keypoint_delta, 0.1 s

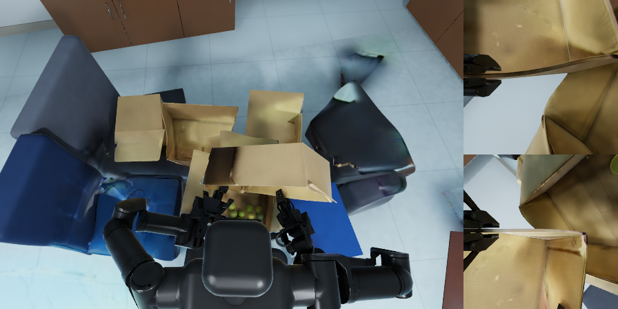R 197 1037 312, -23 10 97, -69 -72 -9, 8. L -37 998 361, 32 -21 92, -86 36 38, 13. Camera 1370, 0 90 43, 100 0 0

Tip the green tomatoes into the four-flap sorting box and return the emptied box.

R500479513486528490497538495 L498481506504533500483540513
